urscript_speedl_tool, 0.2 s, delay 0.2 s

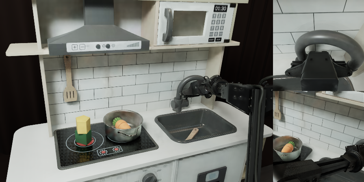R 206 334 806, -26 51 82, 95 0 30, 15. Camera 455, 1 38 93, 100 -3 0

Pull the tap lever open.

speedl(in_tool([-0.001, 0.001, -0.003, 0.02, 0.01, 0.01]), a=5)
rq_move(251)
